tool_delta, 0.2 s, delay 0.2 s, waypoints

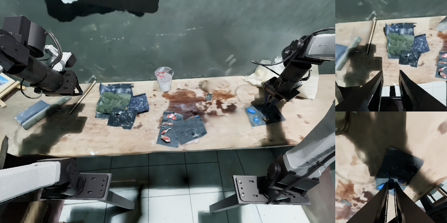R 396 503 394, -1 100 0, 54 0 -84, 15. L -320 367 349, 2 91 40, 100 -1 -3, 34. Camera 559, -3 81 58, 100 3 0

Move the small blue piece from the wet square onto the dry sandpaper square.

R539509513500500506492 L500500500502500500501
